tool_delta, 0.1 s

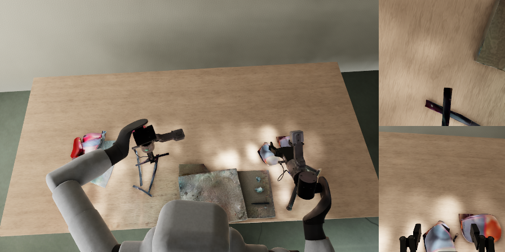R 365 1110 457, -7 55 83, 99 -2 10, 71. L -188 1235 444, -1 100 0, 37 0 -93, 14. Camera 1304, -1 90 44, 100 1 0

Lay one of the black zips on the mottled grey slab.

R500500500 L525528496500501506486
